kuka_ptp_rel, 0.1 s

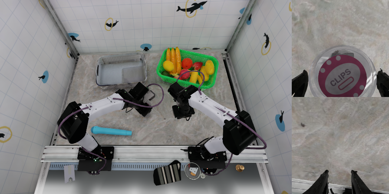R joints 38 81 58 -68 0 25, 182 -171 103, -1 0 -100, 19 -98 0, 27. L joints -48 92 61 -35 1 0, 251 33 93, 27 -30 -91, -74 -68 0, 83. Camera -176 -29 971, 48 5 -87, 2 -100 -5

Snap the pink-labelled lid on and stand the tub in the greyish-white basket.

R: GRIP(28.4)
L: PTP_REL {A1 -0.05, A2 0.01, A3 -0.04, A4 0.03, A5 -0.02, A6 -0.05}
L: GRIP(68.4)
